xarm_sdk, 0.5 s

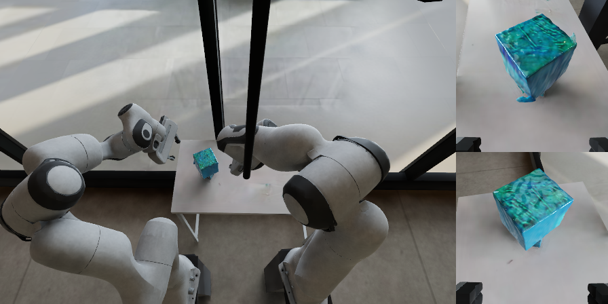R 426 -7 192, 11 45 -88, 97 -24 0, 76. L 489 251 184, -11 -47 -88, -97 24 -1, 75. Camera -102 21 1132, 51 0 -86, -5 -100 -3
right.set_servo_cartesian([426.0, -6.6, 191.9, -179.9, -27.8, 75.8])
right.set_gripper_position(826)
left.set_servo_cartesian([489.1, 251.1, 184.4, -179.5, -28.8, -103.9])
left.set_gripper_position(815)

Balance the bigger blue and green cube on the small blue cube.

right.set_servo_cartesian([423.3, -8.4, 195.6, -179.6, -28.1, 75.7])
right.set_gripper_position(850)
left.set_servo_cartesian([486.2, 250.7, 184.1, -179.7, -28.4, -104.0])
left.set_gripper_position(846)
